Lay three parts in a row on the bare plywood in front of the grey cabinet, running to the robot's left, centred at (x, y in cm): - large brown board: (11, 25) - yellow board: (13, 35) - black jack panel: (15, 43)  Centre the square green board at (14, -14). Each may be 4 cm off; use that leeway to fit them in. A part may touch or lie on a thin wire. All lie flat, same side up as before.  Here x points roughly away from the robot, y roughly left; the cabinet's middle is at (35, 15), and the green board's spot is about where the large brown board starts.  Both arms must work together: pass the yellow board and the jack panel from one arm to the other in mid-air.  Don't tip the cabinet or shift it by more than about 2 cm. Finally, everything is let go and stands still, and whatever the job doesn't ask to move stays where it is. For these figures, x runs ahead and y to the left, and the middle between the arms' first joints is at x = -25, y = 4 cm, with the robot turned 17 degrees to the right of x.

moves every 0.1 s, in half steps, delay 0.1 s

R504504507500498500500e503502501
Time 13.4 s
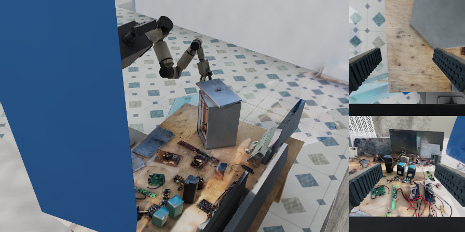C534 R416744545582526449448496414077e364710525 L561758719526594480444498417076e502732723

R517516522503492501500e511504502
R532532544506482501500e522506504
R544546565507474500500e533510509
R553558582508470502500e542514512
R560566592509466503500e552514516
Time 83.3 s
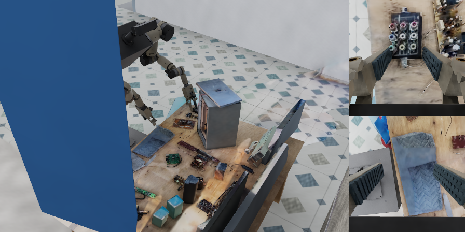C534 R464788655523590537572509431074e438677574 L540821747532591474438500421053e462737804

hold
L499488503
L495476503
L495476503500500500505
L495476503500500500505
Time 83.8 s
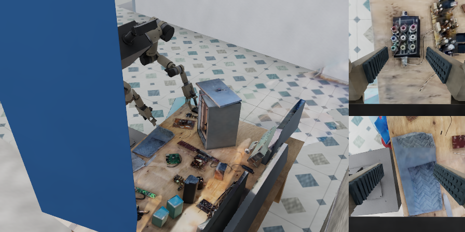C534 R464788655523590537572509431074e438677574 L540817747532591474438500422061e462736805

L495476503500500500509
L495476503500500500506
L495476503500500500511
L498476504500500500508
L498486501498500501506
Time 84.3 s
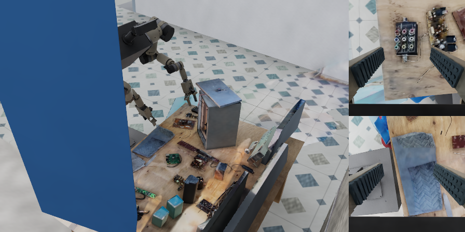C534 R464788655523590537572509431074e438677574 L539810748532591474438500422074e461735807

hold
hold
hold
hold
hold
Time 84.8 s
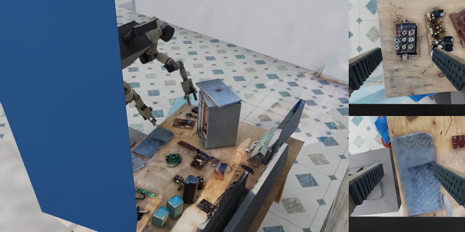C534 R464788655523590537572509431074e438677574 L538809748532591474438499421075e461734808

hold
hold
hold
hold
hold
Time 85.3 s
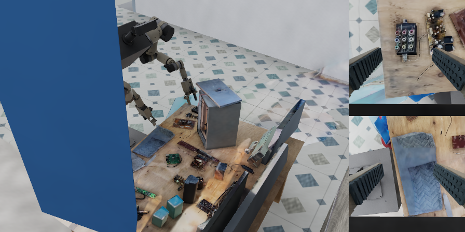C534 R464788655523590537572509431074e438677574 L538809748532591474438499422075e461734808

hold
hold
hold
hold
hold
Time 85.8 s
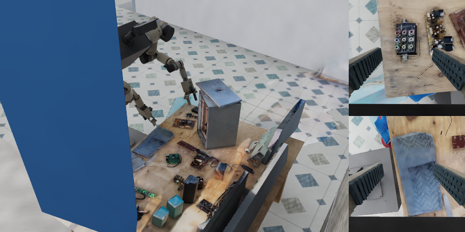C534 R464788655523590537572509431074e438677574 L538809748532591474438499422075e461734808

done
